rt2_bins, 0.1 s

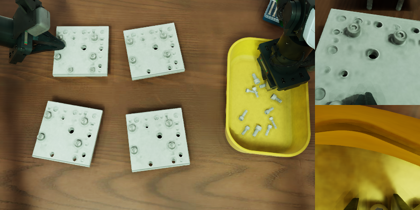R 420 -255 17, -5 1 -100, -95 -30 5, 23. L 484 205 48, 6 -81 -59, -99 -11 5, 0. Camera 142 4 712, 30 -2 -95, 0 -100 2

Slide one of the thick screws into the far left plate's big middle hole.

0 129 127 129 128 127 128 212 128 128 128 128 128 128 255
